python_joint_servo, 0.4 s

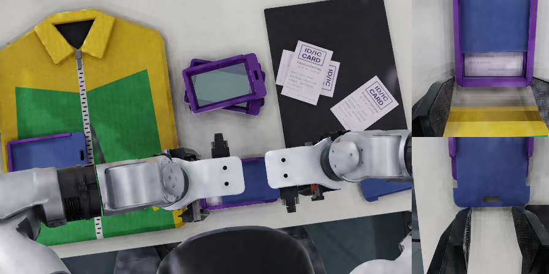R joints -79 -68 120 -22 46 17 9, 169 -124 15, 1 37 -93, 100 -1 0, 36. L joints -63 40 -81 -24 -51 62 -6, 170 10 18, 0 -34 -94, -100 1 0, 66. Camera 93 17 987, 15 -2 -99, -14 -99 0
right.servo_j([-1.387, -1.191, 2.091, -0.382, 0.806, 0.292, 0.162])
right.gripper.move(0.036)
left.servo_j([-1.099, 0.700, -1.411, -0.415, -0.890, 1.073, -0.104])
left.gripper.move(0.066)

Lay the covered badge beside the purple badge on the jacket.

right.servo_j([-1.386, -1.143, 2.065, -0.407, 0.855, 0.342, 0.120])
left.gripper.move(0.052)
